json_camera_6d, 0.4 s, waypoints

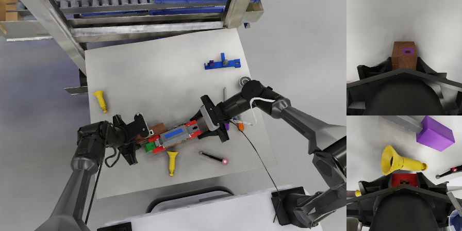R 84 41 746, -66 46 60, 39 89 -26, 50. L -128 85 738, 25 17 95, -39 -88 26, 32. Camera 750, 1 -27 -96
{"right": {"position": [0.084, 0.041, 0.746], "rotation": [0.646, -0.061, 0.761, 0.386, 0.886, -0.256], "gripper": 0.050}, "left": {"position": [-0.128, 0.085, 0.738], "rotation": [-0.888, 0.433, 0.153, -0.386, -0.884, 0.262], "gripper": 0.032}}

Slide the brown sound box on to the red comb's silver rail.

{"right": {"position": [0.084, 0.041, 0.746], "rotation": [0.646, -0.059, 0.761, 0.384, 0.887, -0.257], "gripper": 0.008}, "left": {"position": [-0.122, 0.082, 0.739], "rotation": [-0.889, 0.430, 0.158, -0.385, -0.888, 0.252], "gripper": 0.000}}
